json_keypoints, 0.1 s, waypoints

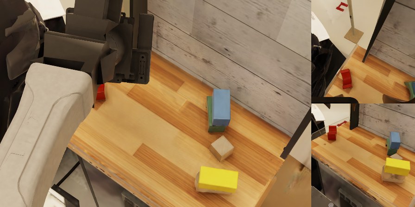R 276 122 143, 58 29 -77, 49 -87 4, 74. Camera -16 -172 819, 37 27 -89, 59 -81 0
{"arm": {"points": [206.9, 86.9, 234.4, 253.1, 162.6, 140.9, 298.7, 80.5, 144.3]}}

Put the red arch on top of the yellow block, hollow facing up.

{"arm": {"points": [203.1, 110.6, 190.6, 226.1, 188.9, 90.9, 285.3, 115.9, 91.5]}}
